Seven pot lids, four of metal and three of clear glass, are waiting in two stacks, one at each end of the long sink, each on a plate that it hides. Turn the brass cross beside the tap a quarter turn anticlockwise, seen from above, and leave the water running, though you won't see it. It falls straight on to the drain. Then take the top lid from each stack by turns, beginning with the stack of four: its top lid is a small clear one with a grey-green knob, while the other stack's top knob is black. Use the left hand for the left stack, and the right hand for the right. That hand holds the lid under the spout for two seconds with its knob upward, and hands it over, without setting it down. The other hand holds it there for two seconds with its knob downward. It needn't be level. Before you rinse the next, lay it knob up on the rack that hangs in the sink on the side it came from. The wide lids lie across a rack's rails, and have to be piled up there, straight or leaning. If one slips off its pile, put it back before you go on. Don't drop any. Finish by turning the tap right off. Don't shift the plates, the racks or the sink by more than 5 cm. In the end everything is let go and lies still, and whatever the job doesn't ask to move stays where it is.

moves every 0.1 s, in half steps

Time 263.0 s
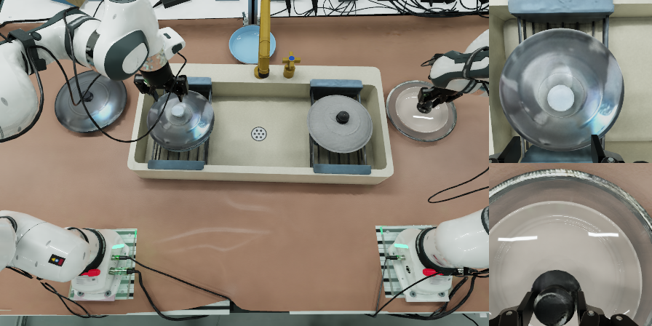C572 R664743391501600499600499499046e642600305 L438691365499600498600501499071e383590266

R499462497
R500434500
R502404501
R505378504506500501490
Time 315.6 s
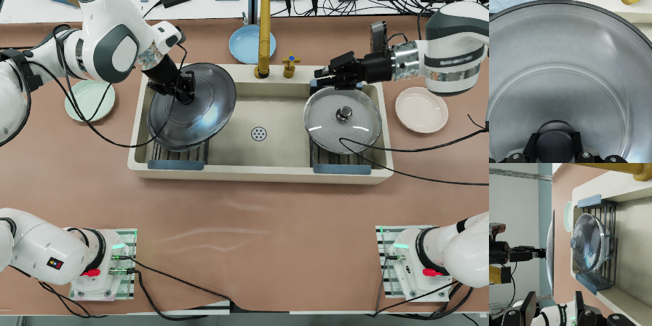C572 R543667367407536501536593501042e640588267 L454685364529596499596471496038e381590262

R498520495 L620502532499494484490
R500516491 L622500533499494484490
R502514492 L624500532499494484490
R504516491 L625498530499494484490
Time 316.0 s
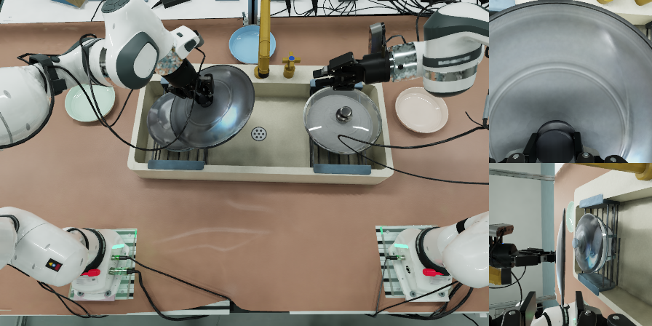C572 R542667367406535501535594500042e640588268 L468688364535594499593465497038e384591267

R503516493 L627498531497494483490
R505514494 L627498531497494483490
R504510497 L622498531497496483490
R503504499 L613498531496496485490
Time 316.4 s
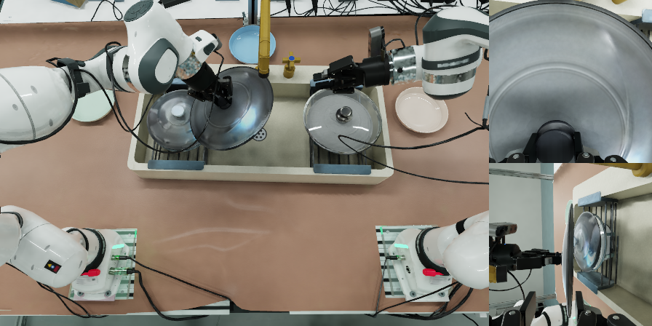C572 R543669366406535501535594500042e640588268 L482691363541591499591459497038e388592272

L601494530498496486490
L579490530496494489490
L568486530498494490490
L562484527498494490490
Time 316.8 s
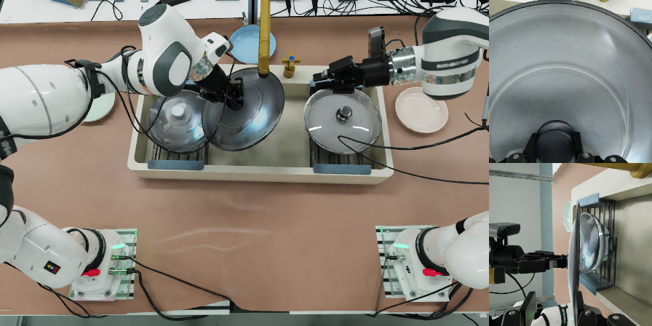C572 R543670367407536502536593500042e640588268 L489692364544590499590456497038e391593276

R500496500 L562484527498494490490
R500496500 L561484525496496489490
R500496500 L560486524496496489490
R501496498 L559486526497496492490
